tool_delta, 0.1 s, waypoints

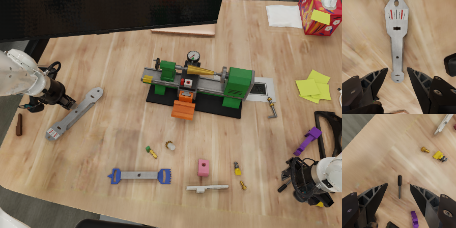R 372 742 145, -9 100 2, -57 -7 82, 55. L -357 724 436, 16 96 21, -80 0 60, 48. Camera 802, 0 88 47, 100 0 0

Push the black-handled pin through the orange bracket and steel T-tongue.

R500506515501500499488 L499500499500500499499
